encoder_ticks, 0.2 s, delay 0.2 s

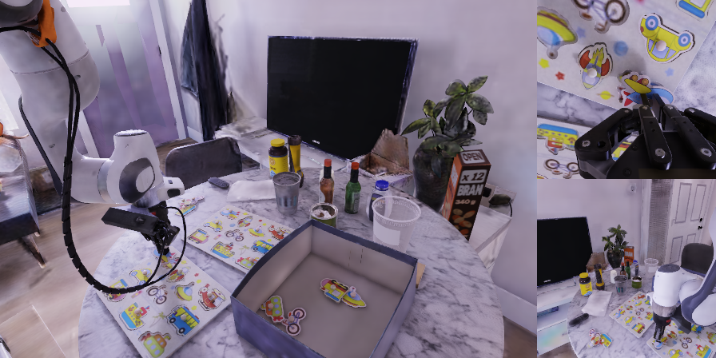R joints 24 31 4 -134 -6 166 13, 436 246 41, -1 2 -100, -32 95 2, 12. Camera 147 -421 599, 66 58 -48, 64 -77 -6
2319,2401,2090,526,1977,3934,2199,12

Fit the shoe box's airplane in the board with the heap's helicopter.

2330,2402,2076,527,1955,3939,2196,0
